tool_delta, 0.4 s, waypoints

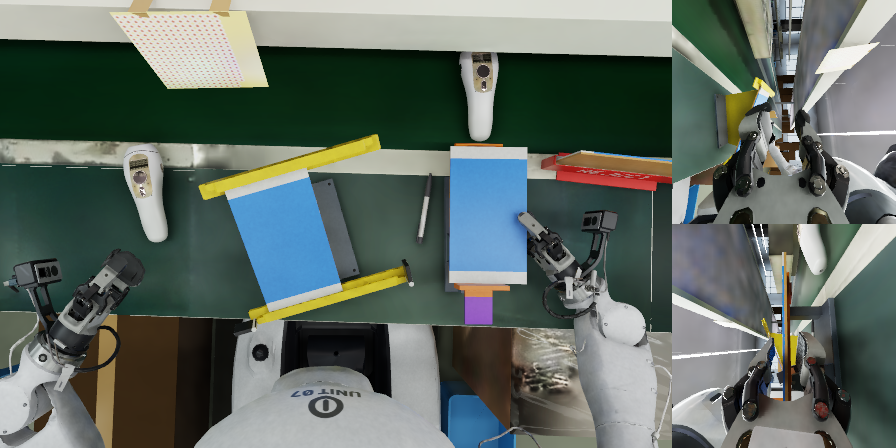R 329 873 34, -63 1 78, 1 100 0, 30. L -323 707 -38, 58 0 81, 0 -100 0, 30. Camera 962, -1 100 3, 100 1 0

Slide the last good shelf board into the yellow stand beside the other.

R500496506501500500470 L500500500500500500501
